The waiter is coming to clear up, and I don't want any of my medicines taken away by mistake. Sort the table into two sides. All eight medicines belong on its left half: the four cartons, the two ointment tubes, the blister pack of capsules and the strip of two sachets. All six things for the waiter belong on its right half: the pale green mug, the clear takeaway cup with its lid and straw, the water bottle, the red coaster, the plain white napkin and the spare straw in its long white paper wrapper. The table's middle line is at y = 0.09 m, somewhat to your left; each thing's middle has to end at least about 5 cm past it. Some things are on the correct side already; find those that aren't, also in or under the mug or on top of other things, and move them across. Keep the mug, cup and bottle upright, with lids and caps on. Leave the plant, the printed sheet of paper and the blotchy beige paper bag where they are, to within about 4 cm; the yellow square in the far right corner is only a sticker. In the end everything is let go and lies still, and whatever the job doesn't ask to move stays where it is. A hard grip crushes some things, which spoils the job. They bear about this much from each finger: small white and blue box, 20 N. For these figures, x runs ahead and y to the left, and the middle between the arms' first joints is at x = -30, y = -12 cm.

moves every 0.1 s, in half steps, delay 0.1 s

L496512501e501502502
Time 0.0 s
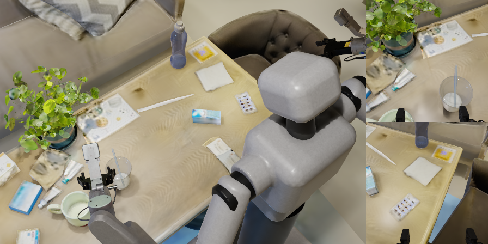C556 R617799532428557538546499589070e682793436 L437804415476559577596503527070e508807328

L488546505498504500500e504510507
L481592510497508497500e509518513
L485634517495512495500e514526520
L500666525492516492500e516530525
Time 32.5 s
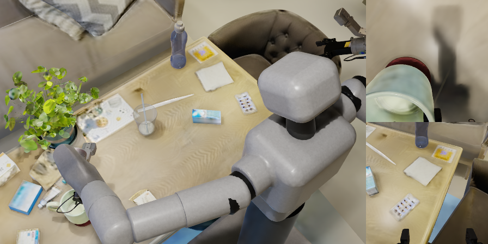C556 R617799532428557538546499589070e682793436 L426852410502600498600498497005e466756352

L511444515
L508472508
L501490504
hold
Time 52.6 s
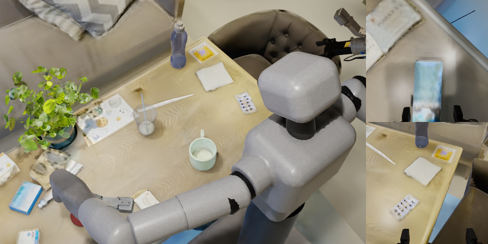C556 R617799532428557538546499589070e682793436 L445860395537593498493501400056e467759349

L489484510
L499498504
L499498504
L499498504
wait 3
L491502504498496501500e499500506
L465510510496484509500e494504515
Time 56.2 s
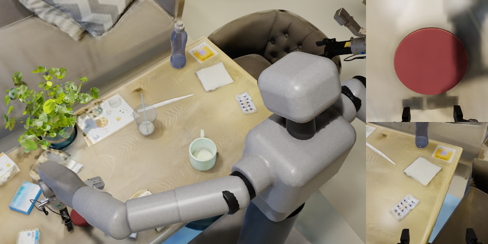C556 R617799532428557538546499589070e682793436 L403871402494600497555501416056e463768364

L502510500
L502510500
L502506500
L502508500
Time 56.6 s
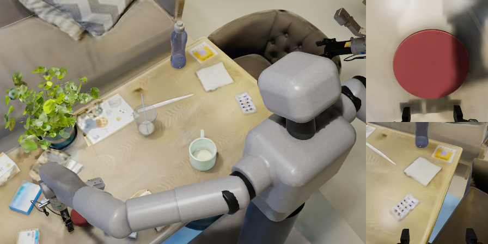C556 R617799532428557538546499589070e682793436 L403873402494600497555501416056e463769365

L502508500
L502510500
L502510500
L502512500
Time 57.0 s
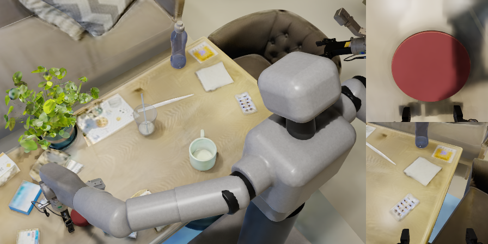C556 R617799532428557538546499589070e682793436 L403874402494600497555501416056e463770365

L502512500
L502510500
L502510500
L500500500
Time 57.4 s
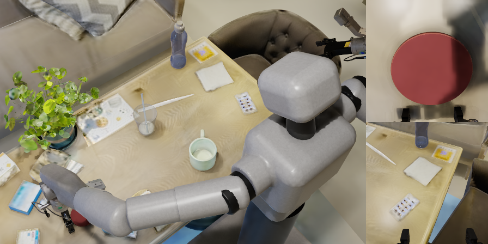C556 R617799532428557538546499589070e682793436 L403876402494600497555501417057e463770366

hold
L500500500
L500498500
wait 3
L510498509
L521498516
L526498519
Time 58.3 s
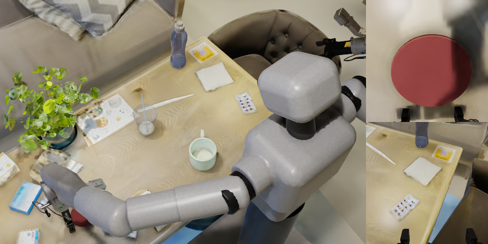C556 R617799532428557538546499589070e682793436 L404876403494600496555500417058e463770366

L524498519
L514498512
L513498514
L516498517
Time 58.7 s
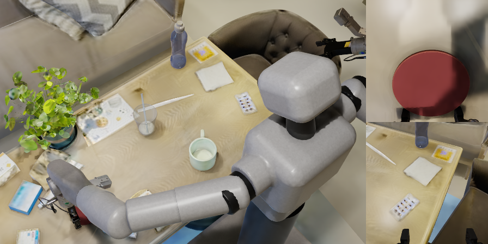C556 R617799532428557538546499589070e682793436 L408876406494600497555500417058e463769364

L523498522
L521498522
L514498516
L514498516
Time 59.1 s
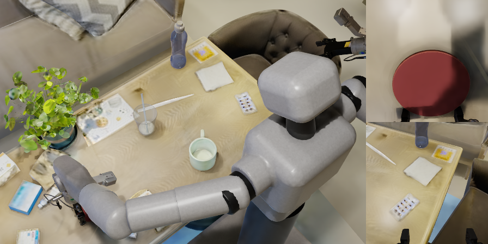C556 R617799532428557538546499589070e682793436 L412876410494600496555500417058e463769364

L518498519
L523498524
L523498524
L516498518
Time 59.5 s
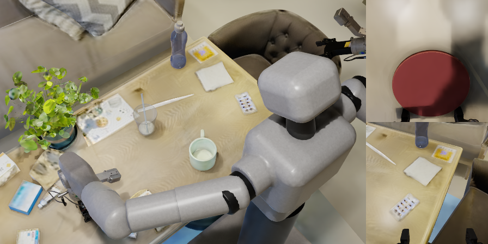C556 R617799532428557538546499589070e682793436 L416876413494600496555500417058e463768364

L515498520
L519498523
L524498527
L524498527
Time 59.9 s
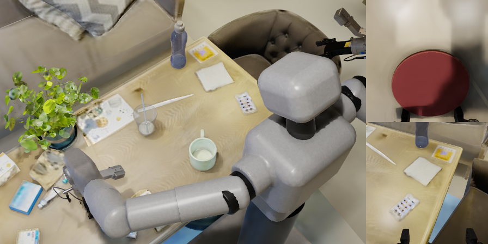C556 R617799532428557538546499589070e682793436 L419876416494600496555500417058e463768365

L518498519
L517498521
L521498522
L524498527
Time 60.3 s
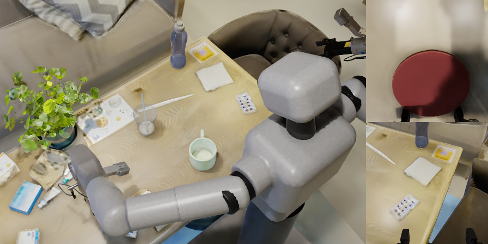C556 R617799532428557538546499589070e682793436 L422876419494600496555500417058e463768366

L524498527
L517498521
L517498521
L521498522
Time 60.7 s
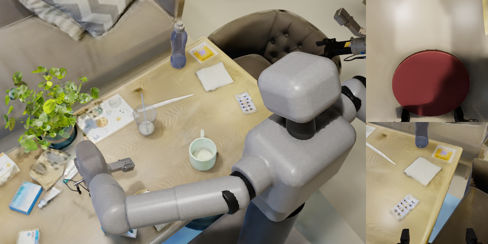C556 R617799532428557538546499589070e682793436 L426876423494600496555500417058e463768367

L526498527e497490514
L526498527e498490516
L514496518
L516498517
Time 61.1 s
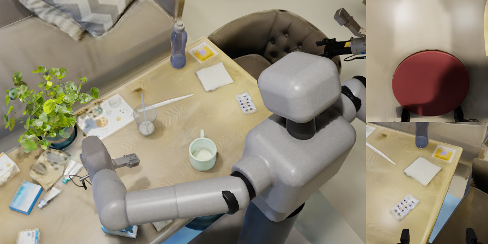C556 R617799532428557538546499589070e682793436 L430876427494600496555500417058e462767369

L520498519
L525500525
L524498527
L517498521
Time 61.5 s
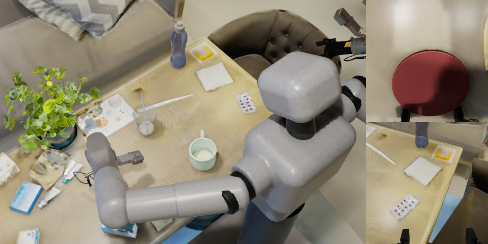C556 R617799532428557538546499589070e682793436 L434876430494600496555500417058e462767371

L517498521
L519498521
L525498525
L525500525
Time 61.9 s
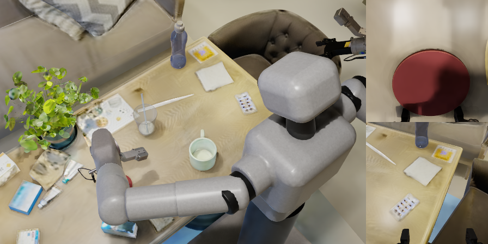C556 R617799532428557538546499589070e682793436 L437876434494600496555500417058e462768373

L520500519
L520500519
L522500520
L527500523
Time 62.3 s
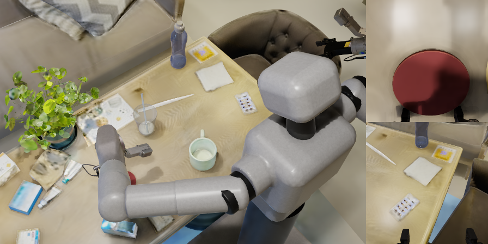C556 R617799532428557538546499589070e682793436 L441875437494600496555500417058e462768375

L527500523
L520500518
L520500518
L522502520
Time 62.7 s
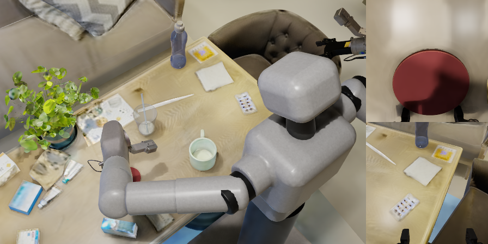C556 R617799532428557538546499589070e682793436 L445875441494600496555500417058e462768378

L527502523
L525500523
L520500518
L520500518
